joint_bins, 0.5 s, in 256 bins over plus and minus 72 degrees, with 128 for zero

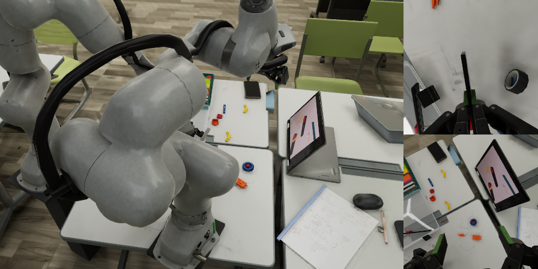R joints -3 -63 -8 -161 -3 126 -6, 345 -363 393, 47 1 -88, 0 -100 -1, 87. L joints -57 10 -7 -142 3 152 14, 204 -121 72, 0 1 -100, -98 -19 0, 6. Camera -476 -591 962, 64 34 -69, 48 -88 0

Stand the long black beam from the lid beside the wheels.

128 128 128 128 128 128 128 255 129 119 123 117 127 130 153 1
